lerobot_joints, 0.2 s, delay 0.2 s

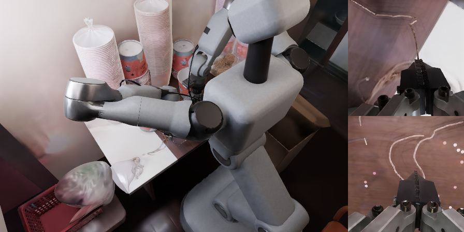R joints -122 -80 66 119 96 -34 -3, 289 -46 85, -1 0 -100, 100 7 -1, 0. L joints 132 42 -68 -136 0 23 52, 221 173 85, 0 1 -100, -53 85 1, 0. Camera -283 525 1088, 48 -36 -80, -61 -79 -1
{"right_j1.pos": -122.0, "right_j2.pos": -80.4, "right_j3.pos": 65.5, "right_j4.pos": 119.4, "right_j5.pos": 96.0, "right_j6.pos": -34.2, "right_j7.pos": -3.2, "right_grip.pos": 0, "left_j1.pos": 131.6, "left_j2.pos": 42.0, "left_j3.pos": -68.4, "left_j4.pos": -136.4, "left_j5.pos": 0.0, "left_j6.pos": 22.9, "left_j7.pos": 52.1, "left_grip.pos": 0}

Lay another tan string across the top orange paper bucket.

{"right_j1.pos": -122.0, "right_j2.pos": -80.4, "right_j3.pos": 65.6, "right_j4.pos": 119.5, "right_j5.pos": 96.0, "right_j6.pos": -34.2, "right_j7.pos": -3.2, "right_grip.pos": 0, "left_j1.pos": 131.6, "left_j2.pos": 42.0, "left_j3.pos": -68.5, "left_j4.pos": -136.4, "left_j5.pos": 0.0, "left_j6.pos": 22.9, "left_j7.pos": 52.1, "left_grip.pos": 0}
